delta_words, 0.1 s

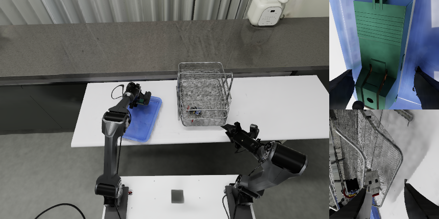R 309 857 460, -43 44 79, 20 90 -39, 36. L -204 922 713, -14 90 41, -25 37 -89, 67. Camera 956, -2 83 56, 100 2 0

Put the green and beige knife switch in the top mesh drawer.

R close 1 L up 4 away 1 tipaway 1 close 1
